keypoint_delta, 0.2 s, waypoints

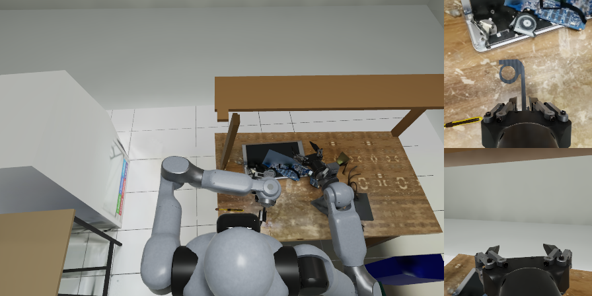R 353 1019 624, -26 25 93, 96 1 27, 90. L 196 1206 415, 11 98 17, 98 -7 -21, 24. Camera 1254, -1 86 51, 100 1 0

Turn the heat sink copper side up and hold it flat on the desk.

L502501499499500499499500499
